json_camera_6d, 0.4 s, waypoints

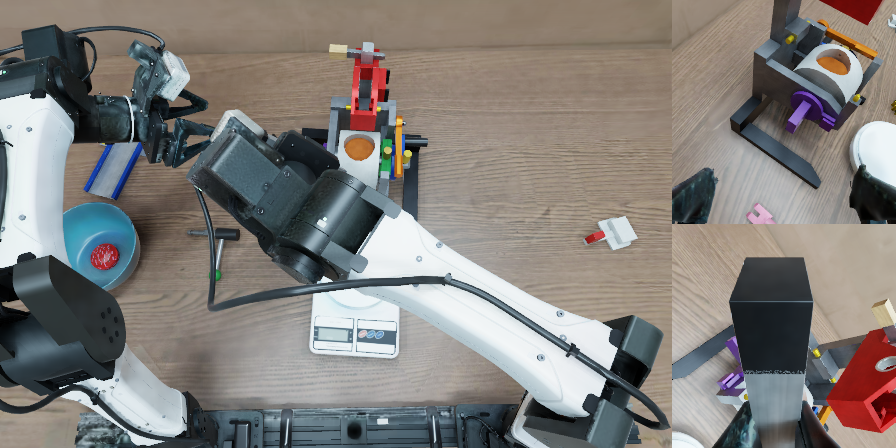R -56 -90 555, -9 -51 85, 56 -73 -38, 14. L -183 -147 623, 79 -13 60, 47 75 -45, 62. Camera 792, -1 -35 -94
{"right": {"position": [-0.056, -0.090, 0.555], "rotation": [-0.821, -0.448, -0.353, 0.564, -0.733, -0.380], "gripper": 0.014}, "left": {"position": [-0.183, -0.147, 0.623], "rotation": [0.397, -0.643, -0.656, 0.474, 0.755, -0.453], "gripper": 0.062}}

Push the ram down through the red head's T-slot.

{"right": {"position": [-0.007, -0.139, 0.509], "rotation": [-0.397, -0.659, -0.639, 0.918, -0.306, -0.255], "gripper": 0.000}, "left": {"position": [-0.073, -0.173, 0.610], "rotation": [0.286, -0.409, -0.867, 0.124, 0.912, -0.390], "gripper": 0.063}}
